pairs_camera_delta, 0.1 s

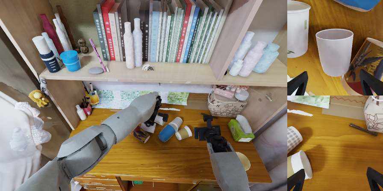R 354 195 837, 9 -14 99, 99 -9 -11, 89. L 38 162 911, -8 66 74, -32 69 -65, 76. Base. Camera 872, 0 -69 -72

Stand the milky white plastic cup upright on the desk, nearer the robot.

L: position x=-2 y=+1 z=+1 rotation rx=-0.2 ry=-0.3 rz=-0.1 grip=+1 | base forward=+0 left=+0 turn_left=-0.1
